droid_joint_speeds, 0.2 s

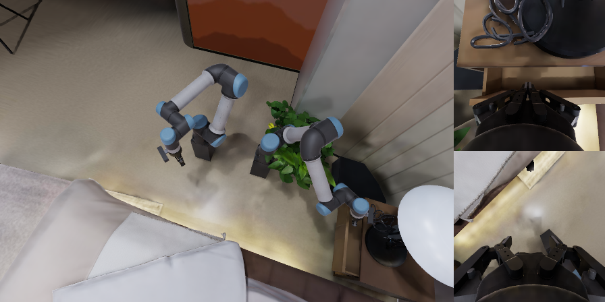R joints -203 -118 117 -89 -89 17, 327 -241 377, 1 1 -100, -64 -77 -1, 85. L joints -130 -61 100 -145 -77 -38, 291 882 158, 0 34 -94, 100 -1 0, 1. Camera 734 191 1629, -39 -13 -91, -31 95 0

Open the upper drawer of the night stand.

[0.00, 0.00, 0.00, 0.00, 0.00, 0.00, 0.00, -0.05, -0.06, 0.12, -0.05, 0.01, -0.05, 1.00]
